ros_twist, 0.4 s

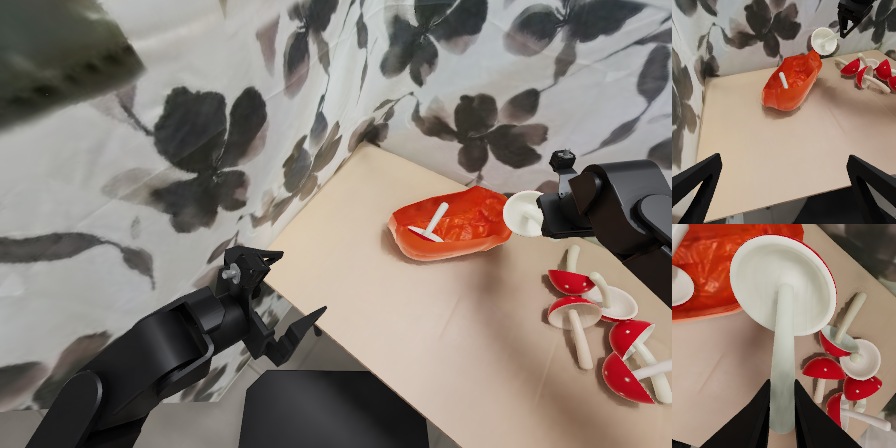R 485 -374 225, 15 -19 -97, 1 -98 19, 16. L 355 70 288, 58 -70 -42, -77 -64 0, 99. Base. Camera 219 24 688, 50 -1 -86, 1 -100 2

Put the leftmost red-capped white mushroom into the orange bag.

right_twist: {linear: {x: 0.187, y: 0.092, z: 0.010}, angular: {x: 0.38, y: -0.08, z: -0.81}}
right_gripper: {position: 0.001}
left_twist: {linear: {x: 0.000, y: 0.000, z: 0.000}, angular: {x: 0.00, y: 0.00, z: 0.00}}
left_gripper: {position: 0.099}
cmd_vel: {linear: {x: 0.000, y: 0.000}, angular: {z: 0.002}}
